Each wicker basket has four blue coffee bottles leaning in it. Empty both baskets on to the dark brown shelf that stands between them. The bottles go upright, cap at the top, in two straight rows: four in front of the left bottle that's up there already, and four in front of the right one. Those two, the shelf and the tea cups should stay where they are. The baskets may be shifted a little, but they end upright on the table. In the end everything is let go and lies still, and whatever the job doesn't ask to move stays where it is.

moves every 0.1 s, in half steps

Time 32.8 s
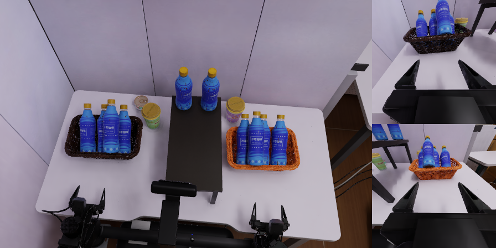C559 R577786336510499599599501490094 L413792354509510599599507490094

R498484500490498499500
R496470500480496500500
R493446509464494501500
R491434517452492500500
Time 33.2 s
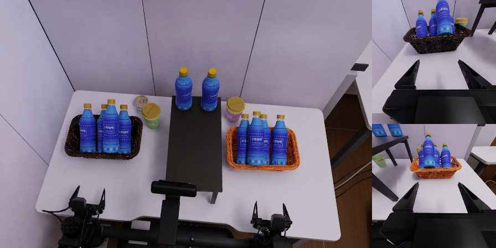C559 R577778336509513599600499491094 L413792354509510599599507490094

R491426537444492501500
R491428555438490501500
R494440575434490503500
R491450589434488505500
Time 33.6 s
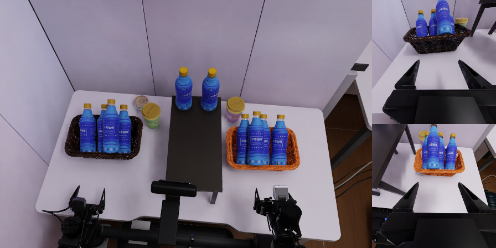C559 R575763344503547588600497498094 L413792354509510599599507490094

R499464612434492507500
R495474629435488509500
R497488635443490511500
R499498637451490514500
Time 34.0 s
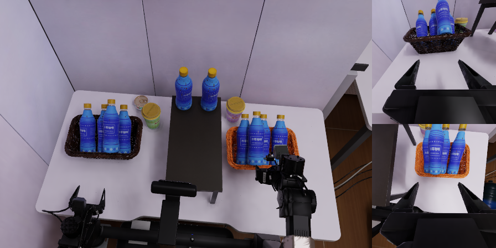C559 R575756360497570571600501503094 L413792354509510599599507490094

R502510622463494513500
R504518600473498512500
R501518566483498509500
R502512548489498507500
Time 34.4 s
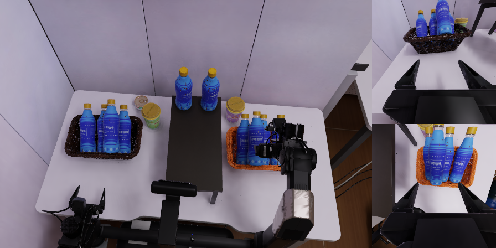C559 R576757380489581557599509506094 L413792354509510599599507490094

R500510524492498505500
R499506510
R496504500
hold
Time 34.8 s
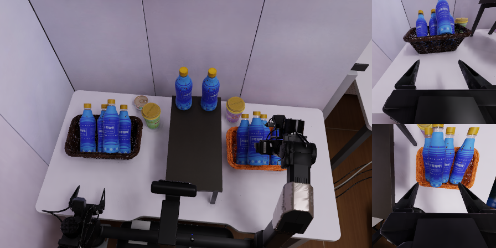C559 R576758382488582556599510506094 L413792354509510599599507490094

hold
hold
hold
hold
hold
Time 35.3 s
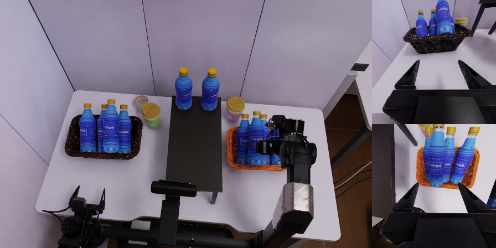C559 R576758382488582555599511506094 L413792354509510599599507490094

R497518510500500500483
R494536523500500500483
R489566537496502500491
R488586547494502500500
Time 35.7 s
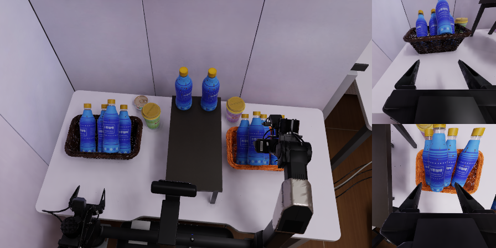C559 R574765387488581557599511505078 L413792354509510599599507490094

R488590547494500500500
R490584543494500499500
R493564533
R494552525
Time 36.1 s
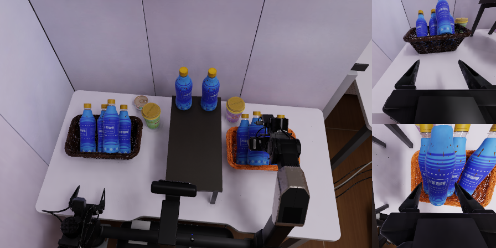C559 R572778395487583555599511505078 L413792354509510599599507490094

R496540518
R495534516
R499522508
R500514502
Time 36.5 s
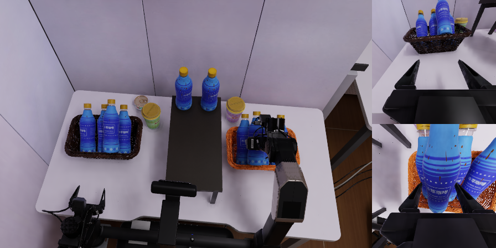C559 R572783398487583555599512505078 L413792354509510599599507490094

R500506500
hold
hold
hold
hold
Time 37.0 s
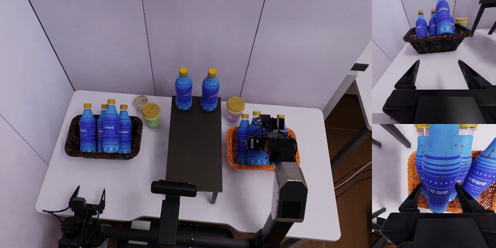C559 R572783398488583554599511505078 L413792354509510599599507490094

hold
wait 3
R500500500500500500468 L500500500500500500484
R500500500500500500468 L500500500500500500484
R500500500500500500481 L500498500500500500492
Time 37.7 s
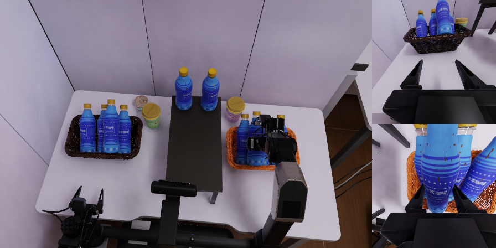C559 R572783398489583554599511505061 L413792354509510599599507490079

R500498500500500502485
R500492502502498502485 L500478504
R500484504506498501485 L501454508502500500500
R502472506510496503490 L506416520504502498500
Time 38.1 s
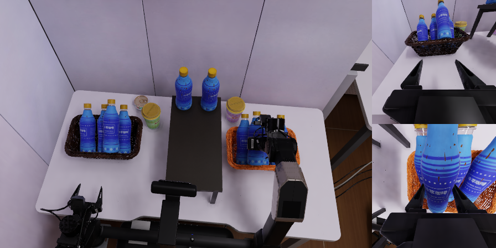C559 R572783398487583554599512506061 L413785355509508599599507490078

R505462508514494503490 L506392530504502498500
R503442514522492502490 L510380545504502500500
R504422520528490504490 L515378559504502500500
R498406526537486505490 L516384573502502498500
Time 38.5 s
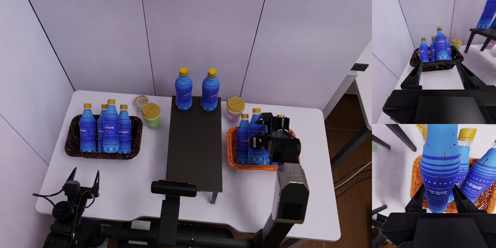C559 R572777400480578560598514514061 L415761363511502599599506489078

R494402529541482505490 L515390583502502498500
R486408527541480505490 L520402597502502500500
R480412526539478505490 L523410604502502500500
R474418522537476505490 L551428612500514498500
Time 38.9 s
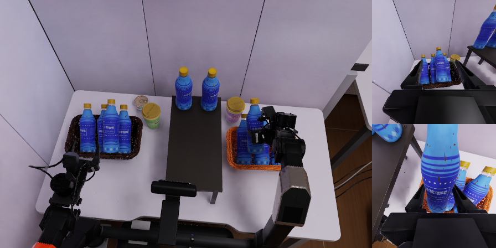C559 R568766404467564569594515531061 L419740380513497599599506487078

R472420520539476507490 L562440615498516498500
R467426519537476507490 L586464611496522498500
R465430513535476507490 L603478604496526498500
R463434509535474509490 L623498584494532500500
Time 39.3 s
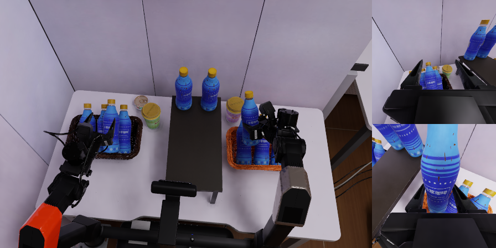C559 R561756407451548573586513549061 L435731399528496596596504472078

R458436507535474509490 L634508569494532500500
R458442503531474509490 L641518549494532500500
R456442500531472509490 L645522536494532500500
R458444498531472511490 L648526520494532500500
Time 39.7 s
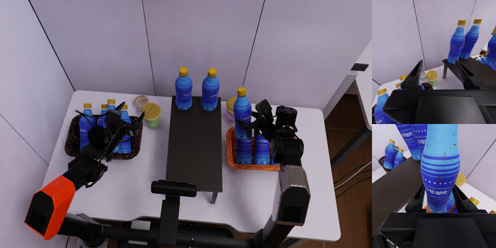C559 R554750408437534570576511564061 L458731406546498589589504454078

R457448496531472511490 L649528510496532498500
R459450491529474512490 L648532496496530500500
R461452489527474512490 L645538488496530500500
R467456489525476512490 L645540476496528500500
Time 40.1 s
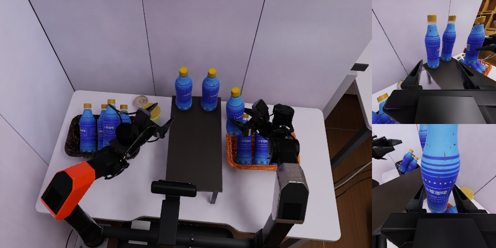C559 R545744407421517559561507579061 L488736405564498577577502436078

R471460488521478512490 L642542468496528502500
R475464488519482510490 L633544459496526502500
R479466486519484508490 L623542456496524502500
R483468487519486506490 L603538457496520502500
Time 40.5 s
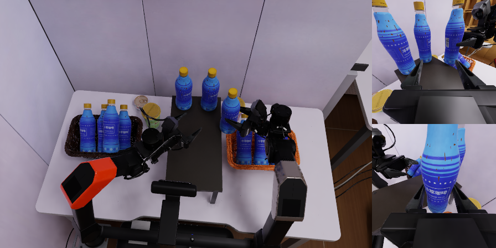C559 R540741405413506550550505586061 L512742397576500565565501424078

R487470487516488505490 L585532461498516500500
R491472491512492505490 L562524469500512500500
R493474491512494503490 L546520474498510500500
R497476492512498501490 L525512486
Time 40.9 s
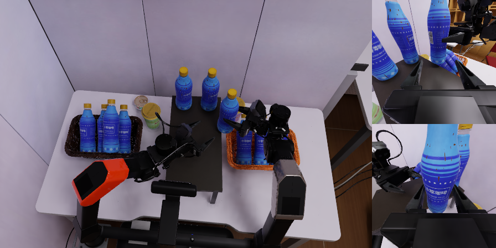C559 R538739405411502546546504589061 L523747392581501559559500419078

R499478492510498499490 L512504495
R500478494510500499490
R500476494510500499490
R500474494510500499490
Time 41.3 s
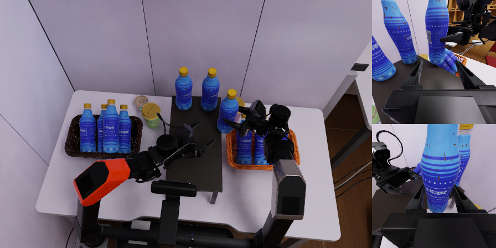C559 R538739404411502545545503589061 L524747392581501558558500419078

R500478494508500499490
R500484494
R500492496
hold
